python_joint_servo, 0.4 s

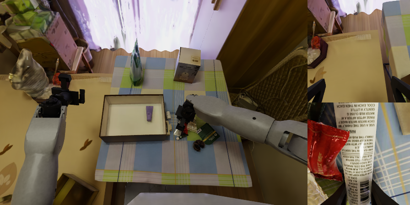R joints -43 -36 83 79 44 14 62, 504 -131 13, 0 0 -100, 41 91 0, 30. L joints -11 24 11 -104 12 44 8, 563 444 215, 78 8 -62, -1 -99 -15, 89. Torso joints -170. Base. Head 0 62. Camera 159 61 860, 47 -2 -88, 1 -100 2
right.servo_j([-0.746, -0.624, 1.445, 1.381, 0.762, 0.250, 1.086])
right.gripper.move(0.030)
left.servo_j([-0.187, 0.421, 0.186, -1.808, 0.211, 0.762, 0.134])
left.gripper.move(0.089)
torso.move(-0.170)
base.move(0.000, 0.000, 0.000)
head.move(0.000, 1.083)

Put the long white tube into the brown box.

right.servo_j([-0.757, -0.605, 1.438, 1.339, 0.750, 0.292, 1.085])
right.gripper.move(0.024)
left.gripper.move(0.088)
